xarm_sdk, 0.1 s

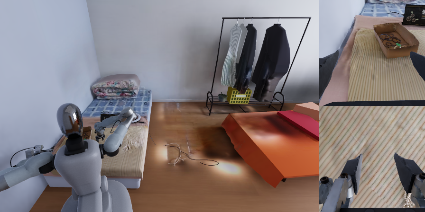R 547 -81 90, 40 13 -91, 30 -96 -1, 43. L 424 342 248, 93 -23 -28, -24 -97 -2, 92. Camera -924 -256 1275, 82 -29 -49, -33 -94 0
right.set_servo_cartesian([546.5, -81.0, 89.6, -179.6, -24.6, 17.0])
right.set_gripper_position(394)
left.set_servo_cartesian([423.7, 341.8, 247.6, -176.9, -73.8, -17.0])
left.set_gripper_position(846)

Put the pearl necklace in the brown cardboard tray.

right.set_servo_cartesian([522.3, -104.7, 81.5, -179.4, -24.1, 15.4])
right.set_gripper_position(438)
left.set_servo_cartesian([423.7, 341.8, 247.4, -177.0, -73.8, -16.9])
left.set_gripper_position(850)
